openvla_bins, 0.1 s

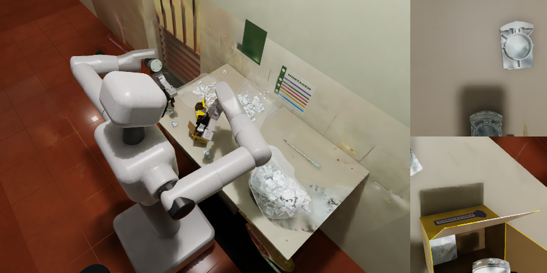R -16 -49 1277, -39 43 81, -90 -38 -23, 28. L -201 -165 1426, 22 75 63, -79 51 -34, 41. Camera 1127, 1 -56 -83

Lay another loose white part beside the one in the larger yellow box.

127 132 134 128 127 128 63 128 131 130 128 128 128 151
